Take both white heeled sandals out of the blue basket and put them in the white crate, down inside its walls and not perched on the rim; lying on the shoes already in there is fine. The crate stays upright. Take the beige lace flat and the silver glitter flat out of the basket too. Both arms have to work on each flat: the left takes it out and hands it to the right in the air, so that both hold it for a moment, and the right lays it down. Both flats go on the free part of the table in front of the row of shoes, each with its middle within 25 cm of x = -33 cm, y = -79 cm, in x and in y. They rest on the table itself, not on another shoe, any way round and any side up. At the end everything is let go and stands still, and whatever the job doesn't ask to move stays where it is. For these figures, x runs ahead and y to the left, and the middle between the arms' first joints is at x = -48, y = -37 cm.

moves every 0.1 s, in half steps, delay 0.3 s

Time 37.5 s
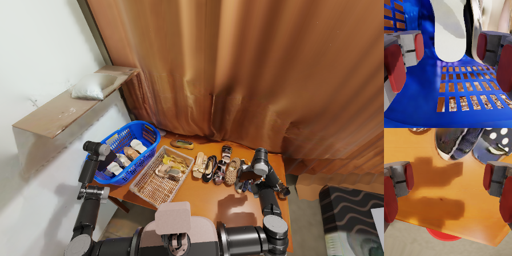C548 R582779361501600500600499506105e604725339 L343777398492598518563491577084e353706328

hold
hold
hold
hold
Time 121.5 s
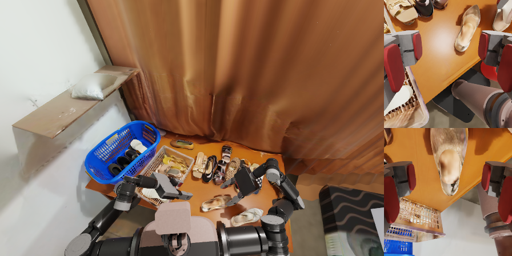C548 R548785348449586490520500402101e629730319 L481745345548585522557488419086e401707333

hold
hold
hold
hold
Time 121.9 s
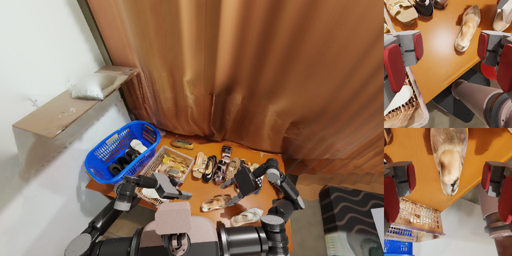C548 R548785348449586490520500402101e629730319 L481745345548585522557488419084e401707333

hold
hold
hold
hold
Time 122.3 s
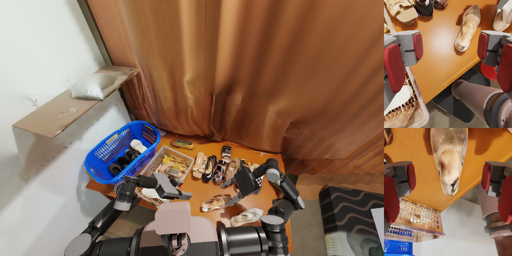C548 R548785348449586490520500402101e629730319 L481745345548585522557488419086e401707333

hold
hold
hold
hold
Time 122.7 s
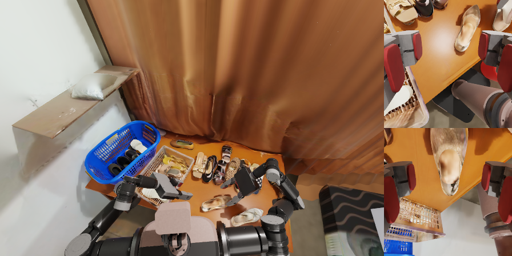C548 R548785348449586490520500402101e629730319 L481745345548585522557488419085e401707333

hold
hold
hold
hold
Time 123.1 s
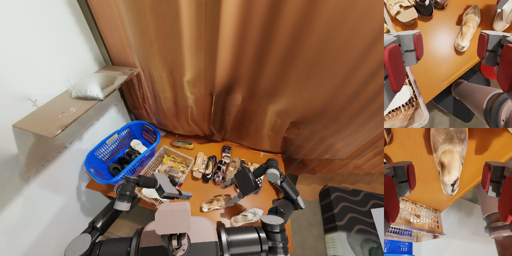C548 R548785348449586490520500402101e629730319 L481745345548585522557488419085e401707333

hold
hold
hold
hold
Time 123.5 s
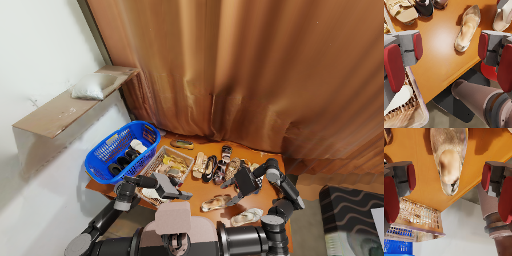C548 R548785348449586490520500402101e629730319 L481745345548585522557488419086e401707333

hold
hold
hold
hold
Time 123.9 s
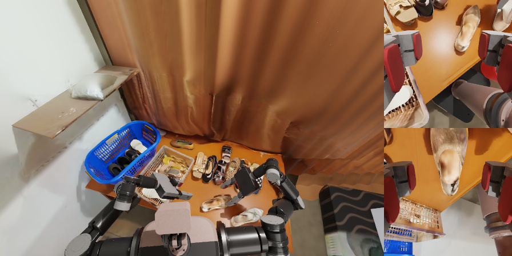C548 R548785348449586490520500402101e629730319 L481745345548585522557488419085e401707333

hold
hold
hold
hold
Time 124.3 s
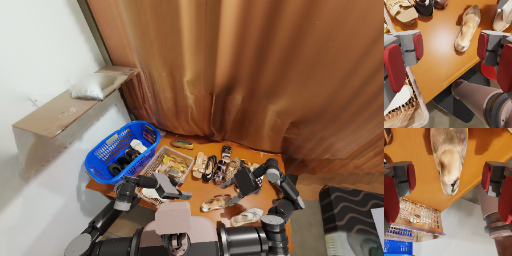C548 R548785348449586490520500402101e629730319 L481745345548585522557488419086e401707333

hold
hold
hold
hold
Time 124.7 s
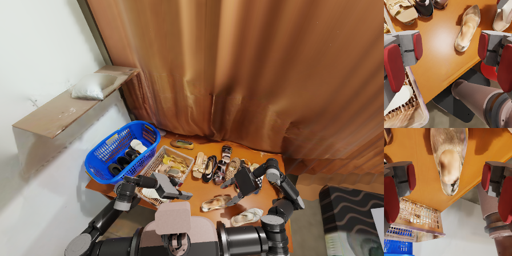C548 R548785348449586490520500402101e629730319 L481745345548585522557488419086e401707333

hold
hold
L497500522496492498500e490504503
L481498585491466489500e463508508
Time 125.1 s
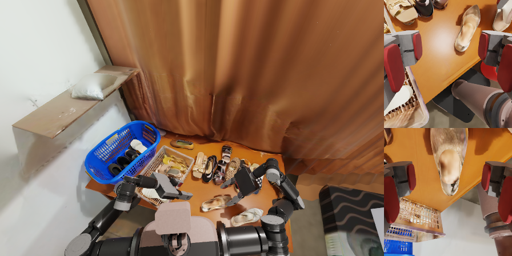C548 R548785348449586490520500402101e629730319 L481745345548585522557488419085e400707333

L447496669485432479500e431514512
L393496742484406473500e405516512
L320498785486392469500e389514505
L373500670493436484500e432508500
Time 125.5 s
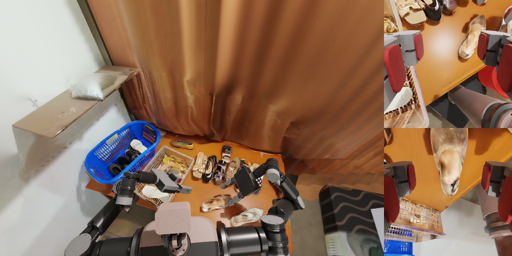C548 R548785348449586490520500402101e629730319 L477743363549582529574478436087e393708334

L329500664499434486500e430506494
L230492718505406478500e403508486
L305498636503438488500e433506488
L314498595504448492500e445500487
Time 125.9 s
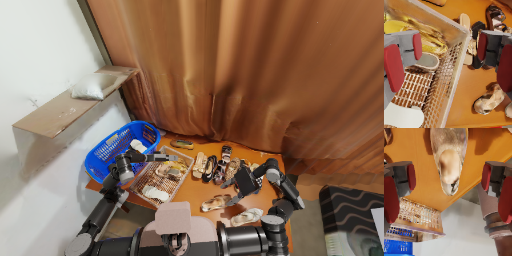C548 R548785348449586490520500402101e629730319 L449743404540578549591462485086e377711334

L271490602509440491500e437500482
L312494566506454494500e451502485
L429498522502484498500e482500493
L488500503
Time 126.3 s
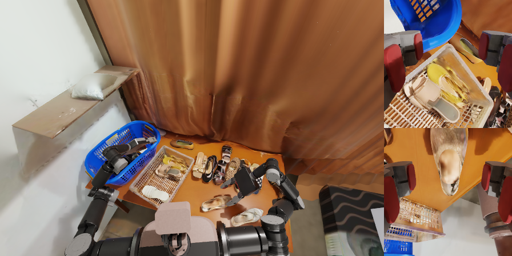C548 R548785348449586490520500402101e629730319 L403741435518572567583452529084e364711332

hold
hold
hold
hold
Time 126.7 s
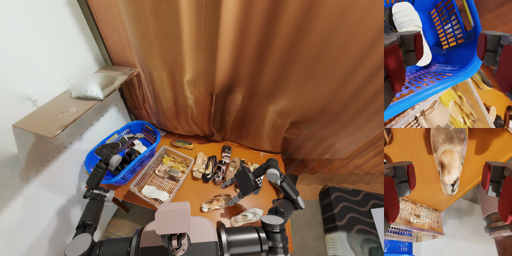C548 R548785348449586490520500402101e629730319 L386741441509571570578451539085e358711330

hold
hold
hold
hold
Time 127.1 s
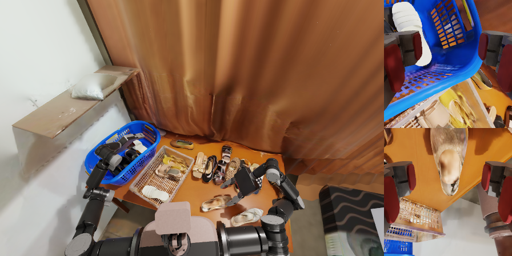C548 R548785348449586490520500402101e629730319 L386741441509571570578451539085e358711330

hold
hold
hold
hold
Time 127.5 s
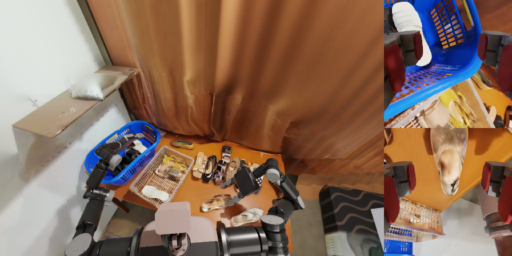C548 R548785348449586490520500402101e629730319 L386741441510571570578451539084e358711330

hold
hold
hold
hold
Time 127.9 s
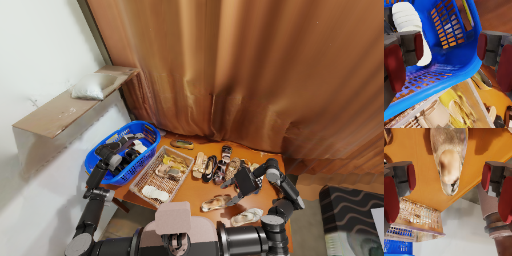C548 R548785348449586490520500402101e629730319 L386741441510571570578451539085e358711330

hold
hold
hold
hold
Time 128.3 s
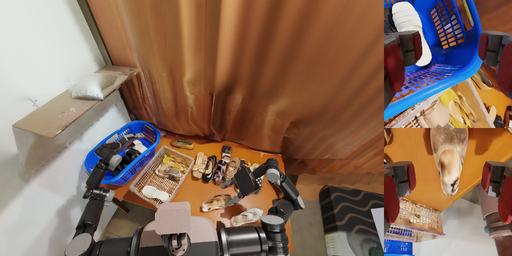C548 R548785348449586490520500402101e629730319 L386741441510571570578451539085e358711330

hold
hold
hold
hold
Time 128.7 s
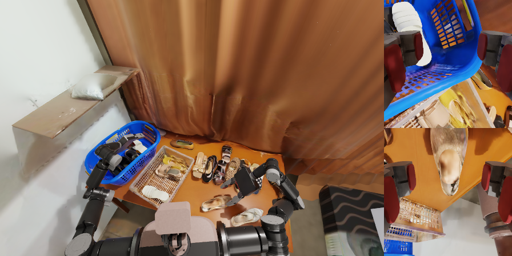C548 R548785348449586490520500402101e629730319 L386741441510571570578451539085e358711330

hold
hold
hold
hold
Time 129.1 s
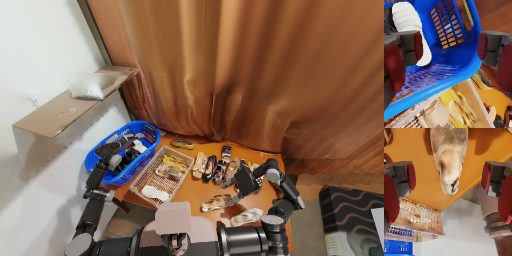C548 R548785348449586490520500402101e629730319 L386741441510571570578451539086e358711330

hold
hold
hold
hold
